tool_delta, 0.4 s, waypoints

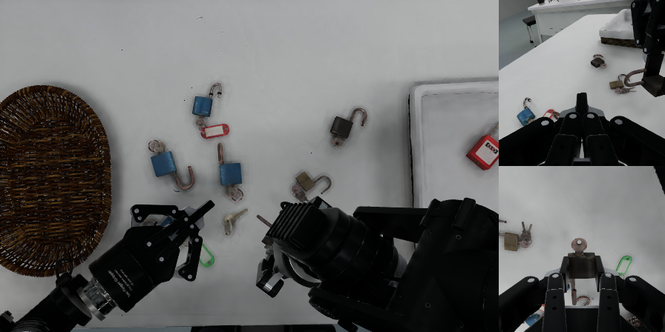R 29 607 -36, -20 98 2, -58 -11 -80, 31. L -74 578 10, 71 31 63, 60 21 -77, 0. Camera 703, -2 99 12, 100 2 0

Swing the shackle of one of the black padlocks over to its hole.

R491479480496488408469 L547525492487503500500
